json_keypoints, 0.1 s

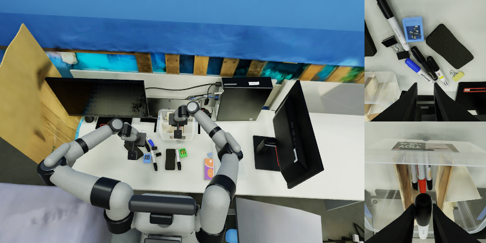R 529 -6 155, 22 1 -98, -6 100 0, 21. L 379 198 175, 14 -1 -99, 1 100 -1, 19. Camera -107 -45 1202, 53 1 -85, 5 -100 2
{"right": {"points": [502.8, -7.5, 272.1, 530.5, -26.4, 155.1, 528.1, 14.4, 155.1]}, "left": {"points": [361.6, 198.9, 293.5, 379.2, 217.3, 174.6, 378.7, 178.4, 174.9]}}

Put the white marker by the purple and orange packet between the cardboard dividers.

{"right": {"points": [509.5, -0.2, 240.5, 529.9, -18.3, 122.2, 527.6, 18.9, 122.0]}, "left": {"points": [361.7, 199.0, 293.3, 379.2, 217.2, 174.5, 378.7, 178.7, 174.7]}}
